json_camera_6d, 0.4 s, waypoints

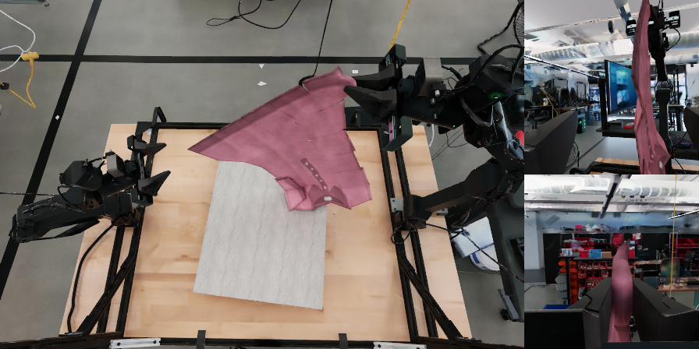R 143 -142 507, -97 -20 -15, 12 -91 40, 12. L -238 -37 767, 89 -36 -28, 24 89 -39, 71. Camera 1046, 0 -41 -91
{"right": {"position": [0.143, -0.142, 0.507], "rotation": [0.213, -0.373, -0.903, 0.124, -0.906, 0.404], "gripper": 0.012}, "left": {"position": [-0.238, -0.037, 0.767], "rotation": [-0.386, -0.279, -0.879, 0.238, 0.891, -0.387], "gripper": 0.071}}

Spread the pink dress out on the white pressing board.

{"right": {"position": [0.143, -0.142, 0.506], "rotation": [0.214, -0.373, -0.903, 0.124, -0.906, 0.404], "gripper": 0.000}, "left": {"position": [-0.238, -0.037, 0.767], "rotation": [-0.387, -0.279, -0.879, 0.237, 0.891, -0.387], "gripper": 0.070}}
